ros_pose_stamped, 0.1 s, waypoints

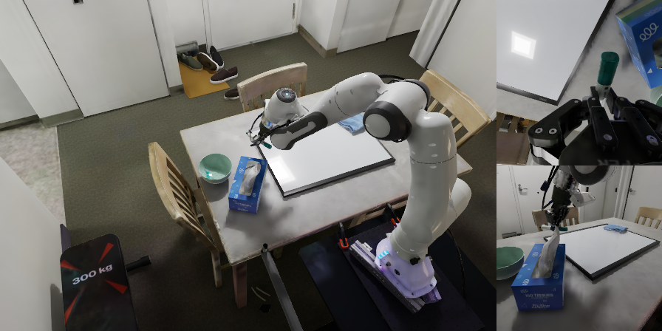R 643 274 135, 30 11 -95, -38 92 -1, 18. Camera -252 703 1210, 57 -24 -78, -38 -93 0
pose: {position: {x: 0.6435, y: 0.2737, z: 0.1355}, orientation: {x: -0.195, y: 0.967, z: 0.025, w: 0.160}}
gripper: {position: 0.0180}

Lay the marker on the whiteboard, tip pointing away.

pose: {position: {x: 0.6429, y: 0.2504, z: 0.1354}, orientation: {x: -0.155, y: 0.972, z: 0.025, w: 0.175}}
gripper: {position: 0.0001}
